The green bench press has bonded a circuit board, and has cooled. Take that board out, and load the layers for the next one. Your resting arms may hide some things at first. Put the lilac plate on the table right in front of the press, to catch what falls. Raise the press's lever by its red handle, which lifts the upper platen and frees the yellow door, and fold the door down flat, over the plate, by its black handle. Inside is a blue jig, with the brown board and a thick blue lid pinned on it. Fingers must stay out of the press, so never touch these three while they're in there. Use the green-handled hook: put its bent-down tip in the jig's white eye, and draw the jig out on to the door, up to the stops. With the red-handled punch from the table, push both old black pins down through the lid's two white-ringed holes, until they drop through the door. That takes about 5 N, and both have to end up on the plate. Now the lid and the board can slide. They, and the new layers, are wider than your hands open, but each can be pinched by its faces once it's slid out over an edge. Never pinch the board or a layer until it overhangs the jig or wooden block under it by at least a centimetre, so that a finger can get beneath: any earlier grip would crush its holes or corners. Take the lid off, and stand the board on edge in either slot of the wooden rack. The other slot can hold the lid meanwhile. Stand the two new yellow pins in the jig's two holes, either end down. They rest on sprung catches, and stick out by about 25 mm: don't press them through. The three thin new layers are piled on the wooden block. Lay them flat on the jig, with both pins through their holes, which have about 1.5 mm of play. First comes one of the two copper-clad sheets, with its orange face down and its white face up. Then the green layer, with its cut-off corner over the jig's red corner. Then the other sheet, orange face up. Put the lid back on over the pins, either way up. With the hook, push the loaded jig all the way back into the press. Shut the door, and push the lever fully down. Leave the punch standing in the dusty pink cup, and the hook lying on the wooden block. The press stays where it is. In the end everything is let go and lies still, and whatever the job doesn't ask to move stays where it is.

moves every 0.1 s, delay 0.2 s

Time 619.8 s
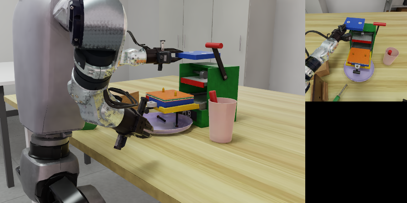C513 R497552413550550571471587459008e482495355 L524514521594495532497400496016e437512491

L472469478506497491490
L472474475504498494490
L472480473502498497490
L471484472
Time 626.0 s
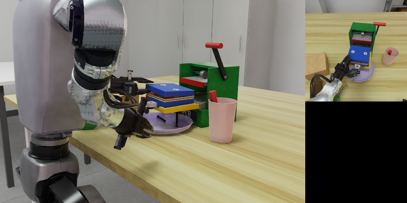C513 R497552413550550571471587459008e482495355 L498538491595506531506400502022e410526479

L467494488496499499500
L467492487490498497513
L472491489485496496513
L474493491480495496507
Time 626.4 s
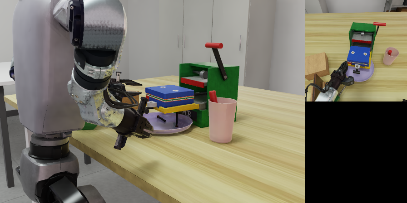C513 R497552413550550571471587459008e482495355 L488540487594510532509401507024e402523477

L475495491479495497500
L475496490479495497500
L475496489479495498500
L474497489479495498500
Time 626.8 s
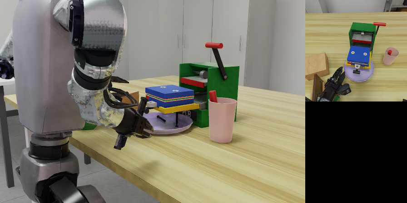C513 R497552413550550571471587459008e482495355 L478539484592516535505405531034e393519473

L475496489479496497500
L475497489479496497500
L475497489479495497500e480475486
L475497489478495497500e482473486
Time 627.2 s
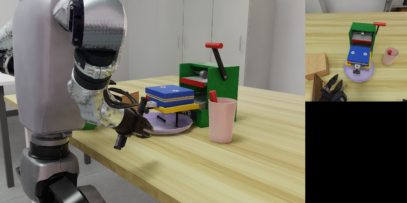C513 R497552413550550571471587459008e482495355 L468539480590524535502416554034e385512469

L476497489478495497500
L477496489479495497500
L476497489478495497500
L475498489478495497500
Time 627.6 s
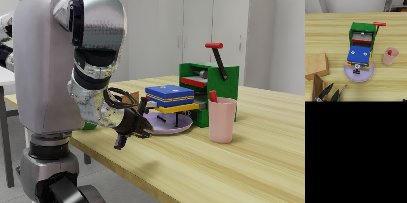C513 R497552413550550571471587459008e482495355 L459540476589532533497433574034e379502465

L475500490478495498500
L476503491478494498500
L477505492477494499500
L480510494477494499500
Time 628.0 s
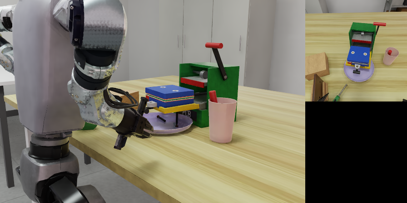C513 R497552413550550571471587459008e482495355 L450540471588538528492454588034e377491466

L482514496477495499500
L490524500478496500500
L495530503480498501500
L498531504482498502500
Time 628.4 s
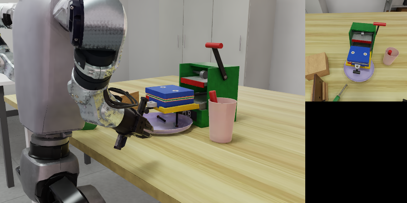C513 R497552413550550571471587459008e482495355 L445543470588542522487478597034e378489468

L496529501487498503500
L496525498491498504500
L496521497494499504500
L496518497496500504500
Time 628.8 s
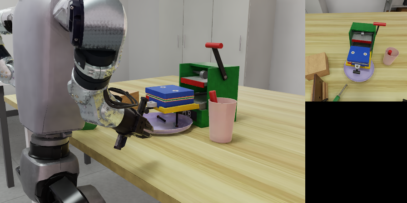C513 R497552413550550571471587459008e482495355 L447551473589543516485494599034e379496469

L496515497496499503500
L495514497497499503500
L495513497497499503500
L496513498497500503500
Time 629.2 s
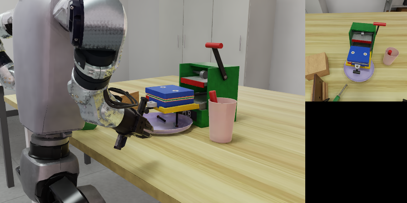C513 R497552413550550571471587459008e482495355 L448555473588544514485497599034e379500468

L496512498497500503500
L495509497497499503500
L494507496498499502500
L494505496
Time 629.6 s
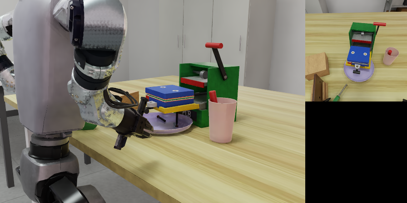C513 R497552413550550571471587459008e482495355 L448558474588545514486498599034e380502467

L494504496
L495503496
L495503496
L496503497
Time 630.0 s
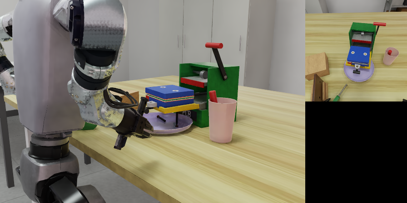C513 R497552413550550571471587459008e482495355 L448559473588545514485499599034e380503467

L497502498
L499501499
hold
hold
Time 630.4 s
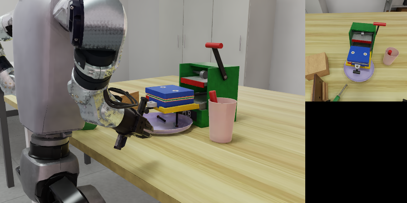C513 R497552413550550571471587459008e482495355 L447560473588546514485500599034e379503467

hold
L501505500
L502509500
L502511501500501501500
L501509500
L501509500
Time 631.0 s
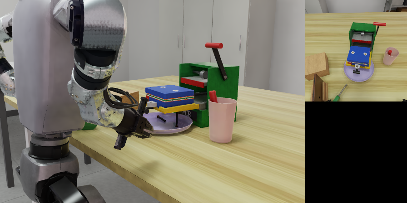C513 R497552413550550571471587459008e482495355 L447561473588546514485500599034e380505466

L501509500
L501509500
L501508500
L501505501500500500466
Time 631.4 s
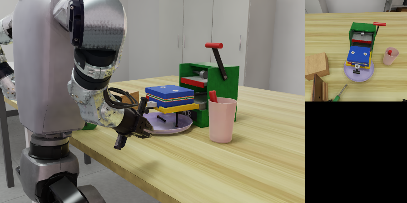C513 R497552413550550571471587459008e482495355 L448564473587547513485500599034e381507466

L501502501500500500466
L501500501500500500480
L501500501500500500483
L501500500500500500483
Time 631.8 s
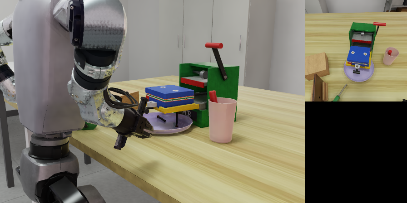C513 R497552413550550571471587459008e482495355 L448566473587547513485500599017e381508465

L501500501500500500483
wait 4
L503488497
L505476494
L508460491500500501490
L511451491500500503490
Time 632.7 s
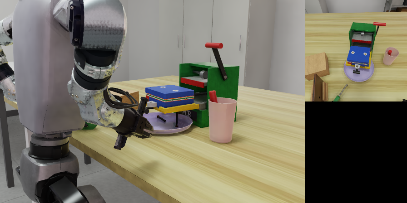C513 R497552413550550571471587459008e482495355 L448564472587548512486500599017e381506466

L519447494499503502490
L527446498499506499490
L536453508499511494490
L542460515499514491490
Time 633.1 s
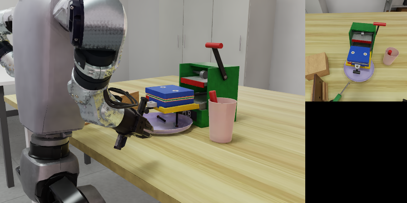C513 R497552413550550571471587459008e482495355 L451549469584553508490499600017e381494473

L542470521499515491490
L537476521499514492490
L527485518499511495490
L521489519500511502490
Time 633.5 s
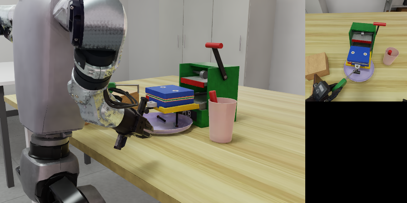C513 R497552413550550571471587459008e482495355 L465536473589546492509500600017e388488484

L516492519501511507490
L511495517501508507490
L504499516502506511490
L500502516504507515490
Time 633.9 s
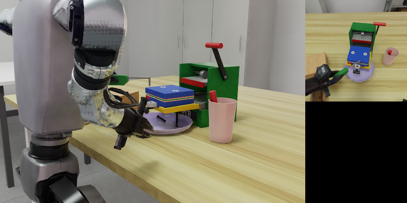C513 R497552413550550571471587459008e482495355 L473532479586547479525499597017e393488488

L501505514504505512490
L501508510502501507490
L502509507501499503490
L503506508
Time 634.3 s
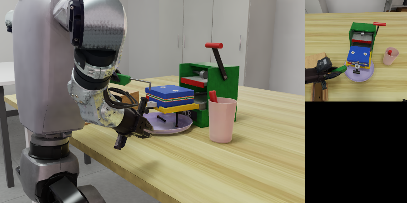C513 R497552413550550571471587459008e482495355 L473533482576559473533501595017e396488490

L505504508503500500490
L505503509503500500490
L505501509503500500490
L504500508
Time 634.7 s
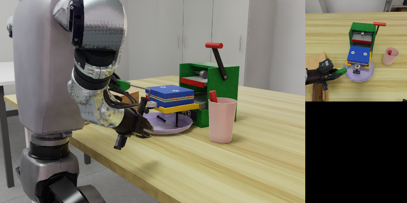C513 R497552413550550571471587459008e482495355 L473537482574562473533503594017e397492491

L504496506503500498490
L505494506502500497490
L505494506502500497490
L505493506503499497490
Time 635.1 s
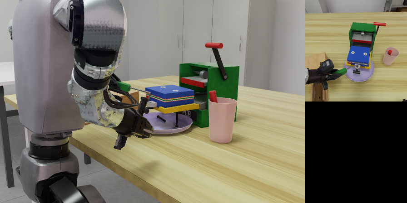C513 R497552413550550571471587459008e482495355 L473539483572564472533503594017e398494491

L505494504502499497490
L504495503
L502497502
L501498501
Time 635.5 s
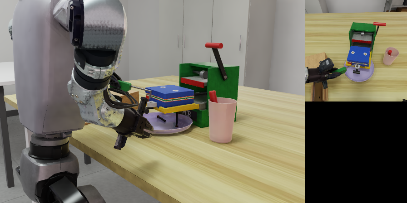C513 R497552413550550571471587459008e482495355 L474538484573563474533501594017e398493491

hold
hold
hold
hold
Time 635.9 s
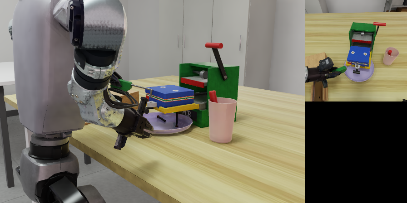C513 R497552413550550571471587459008e482495355 L474537484574562474533500595017e398494491

L500503500
L500505500
L500507500
L500508500
L500507500
L500507500
L500507500
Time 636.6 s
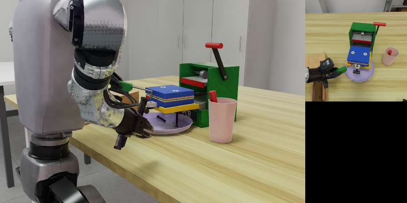C513 R497552413550550571471587459008e482495355 L475539484574562474533500595017e398495491

L500507499
L500507500
L500508500
L499509500
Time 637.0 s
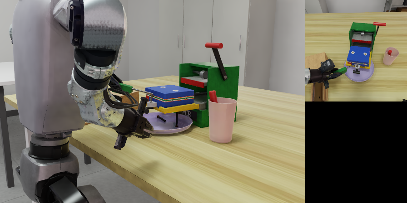C513 R497552413550550571471587459008e482495355 L475541484574562474532500595017e398497491

L499509499
L499507499
L499505499
L499503499
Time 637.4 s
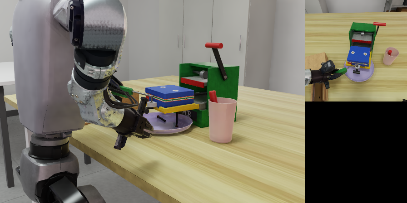C513 R497552413550550571471587459008e482495355 L475543485575562475532500595017e398498491

L499502498
L499502498
L499502498
L499502498
hold
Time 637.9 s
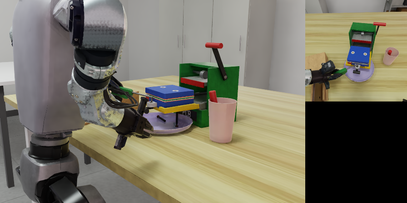C513 R497552413550550571471587459008e482495355 L475543485574562475532500595017e398499491

hold
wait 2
L504500502
L508499504
L515500510
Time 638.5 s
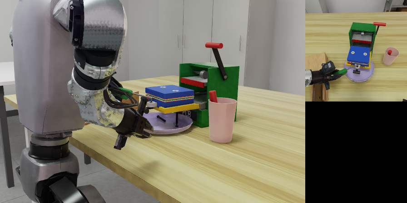C513 R497552413550550571471587459008e482495355 L475544484574562474532500595017e399499491

L520501513
L526501517
L527501518
L528502519
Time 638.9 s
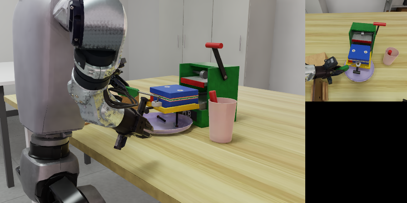C513 R497552413550550571471587459008e482495355 L481543487574562473534501594017e404503493

L528502519
L528502519
L528501519
L526501518
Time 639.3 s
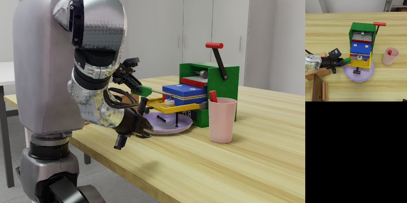C513 R497552413550550571471587459008e482495355 L491543492574562473534501594017e414507495

L523500516
L519500514
L513499510
L511498508
